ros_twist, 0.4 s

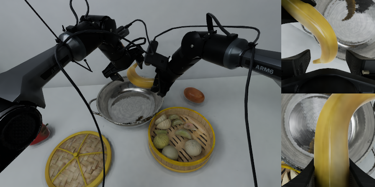R 434 -2 170, 34 43 -84, 93 -30 22, 31. L 478 83 202, 43 -20 -88, -36 86 -37, 72. Camera 22 25 542, 71 4 -70, -1 -100 -7

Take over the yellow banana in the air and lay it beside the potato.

right_twist: {linear: {x: 0.002, y: 0.000, z: 0.005}, angular: {x: 0.01, y: -0.01, z: 0.00}}
right_gripper: {position: 0.000}
left_twist: {linear: {x: -0.025, y: 0.008, z: 0.063}, angular: {x: 0.00, y: -0.01, z: 0.00}}
left_gripper: {position: 0.072}
